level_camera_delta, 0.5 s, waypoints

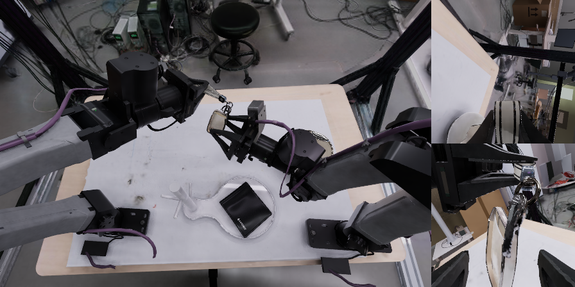R 0 436 256, -86 -6 51, 45 37 81, 56. L -42 382 331, 64 40 66, 27 -92 29, 13. Camera 616, -3 90 43, 100 3 0

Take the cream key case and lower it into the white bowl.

R492499504500500501480 L500500500500500500487
